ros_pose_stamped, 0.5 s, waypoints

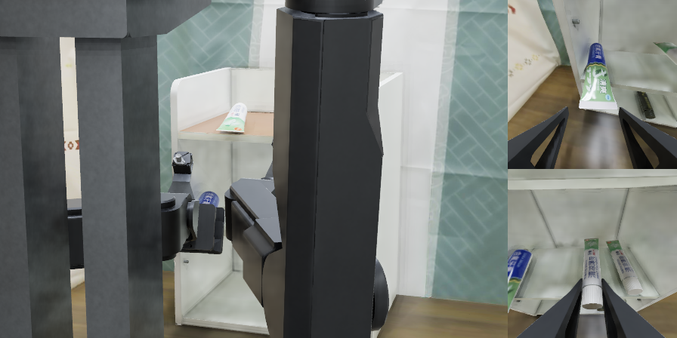R 476 -36 209, 95 1 -30, 0 -100 -1, 27. L 408 107 173, 88 19 -43, 21 -98 -1, 74. Camera -768 -379 532, 93 30 -20, 31 -95 0
right_pose: {position: {x: 0.4761, y: -0.0358, z: 0.2089}, orientation: {x: -0.807, y: 0.002, z: -0.591, w: 0.005}}
right_gripper: {position: 0.0271}
left_pose: {position: {x: 0.4081, y: 0.1073, z: 0.1734}, orientation: {x: -0.840, y: -0.085, z: -0.532, w: 0.060}}
left_gripper: {position: 0.0740}

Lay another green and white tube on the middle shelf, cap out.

right_pose: {position: {x: 0.4963, y: -0.0377, z: 0.1875}, orientation: {x: -0.816, y: 0.003, z: -0.578, w: -0.001}}
right_gripper: {position: 0.0000}
left_pose: {position: {x: 0.4269, y: 0.1062, z: 0.1787}, orientation: {x: -0.838, y: -0.092, z: -0.535, w: 0.057}}
left_gripper: {position: 0.0754}
